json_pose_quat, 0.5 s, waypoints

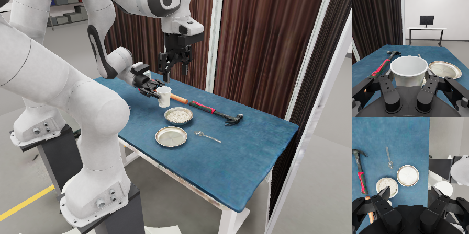R 325 -246 306, -1 -1 -100, -100 -2 1, 85. L 462 -26 108, 19 -95 -23, -98 -20 0, 63. Camera -219 -770 640, 60 58 -55, 69 -72 0
{"right": {"position": [0.325, -0.246, 0.306], "rotation": [0.006, 0.716, -0.698, 0.000], "gripper": 0.085}, "left": {"position": [0.462, -0.026, 0.108], "rotation": [0.394, 0.607, -0.496, 0.481], "gripper": 0.063}}

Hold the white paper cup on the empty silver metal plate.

{"right": {"position": [0.339, -0.233, 0.285], "rotation": [0.006, 0.734, -0.679, 0.000]}, "left": {"position": [0.417, -0.084, 0.109], "rotation": [0.384, 0.615, -0.485, 0.489], "gripper": 0.023}}
